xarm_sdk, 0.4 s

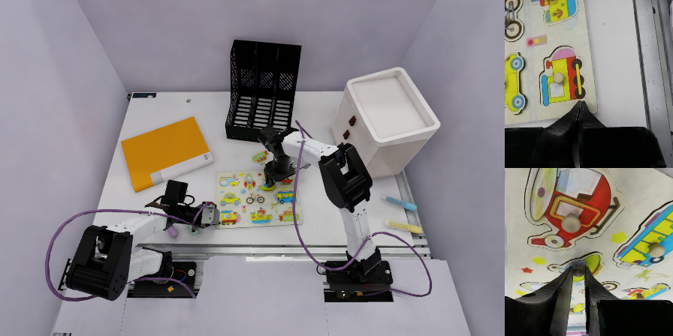R 314 -43 20, -1 0 -100, -90 -43 1, 12. L 162 142 25, 4 -85 -52, -99 4 -14, 0. Camera -169 9 957, 51 2 -86, 0 -100 -2
right.set_servo_cartesian([314.2, -43.1, 19.6, 179.2, 0.2, -64.3])
right.set_gripper_position(123)
left.set_servo_cartesian([162.2, 141.9, 24.9, -165.3, -57.2, -104.9])
left.set_gripper_position(0)

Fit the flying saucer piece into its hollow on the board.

right.set_servo_cartesian([313.0, -43.9, 14.2, 178.1, 0.2, -63.5])
right.set_gripper_position(367)
left.set_servo_cartesian([159.4, 149.6, 15.5, -169.0, -54.6, -100.4])
